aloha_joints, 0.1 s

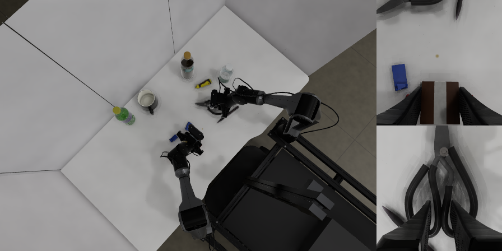R joints 20 96 -54 11 35 -25, 321 -168 29, 22 21 -95, 59 -81 -4, 22. L joints -33 105 -67 -34 45 80, 296 32 47, 0 -49 -87, -100 -3 1, 44. Camera 245 132 1233, 10 -10 -99, -73 -69 0
[-0.572, 1.825, -1.173, -0.595, 0.789, 1.403, 0.44, 0.355, 1.680, -0.943, 0.192, 0.616, -0.442, 0.22]

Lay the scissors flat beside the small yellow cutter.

[-0.572, 1.825, -1.173, -0.593, 0.789, 1.402, 0.40, 0.346, 1.638, -0.890, 0.063, 0.552, -0.170, 0.00]
